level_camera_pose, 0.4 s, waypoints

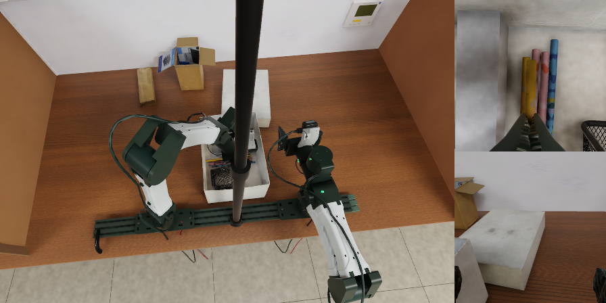R 213 702 450, -21 8 98, 98 5 20, 93. L 27 845 417, 38 92 6, 13 1 -99, 6. Camera 890, -1 89 46, 100 2 0
R553676362479508598598505520093 L507711354538592506513501401006

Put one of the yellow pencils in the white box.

R553675362 L507712353538593504511500401000
